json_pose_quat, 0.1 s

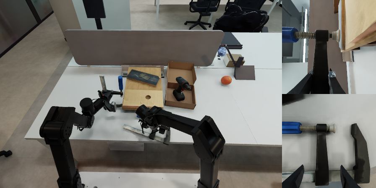R 313 -80 58, 32 -15 -94, -35 -94 3, 56. L 496 190 159, 81 -58 1, 3 4 -100, 25. Camera -100 -12 826, 66 2 -75, 2 -100 -1
{"right": {"position": [0.313, -0.080, 0.058], "rotation": [0.044, 0.969, -0.173, 0.173], "gripper": 0.056}, "left": {"position": [0.496, 0.190, 0.159], "rotation": [0.340, -0.306, 0.635, -0.622], "gripper": 0.025}}

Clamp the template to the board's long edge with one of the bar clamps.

{"left": {"position": [0.494, 0.165, 0.150], "rotation": [0.333, -0.312, 0.638, -0.620], "gripper": 0.000}}
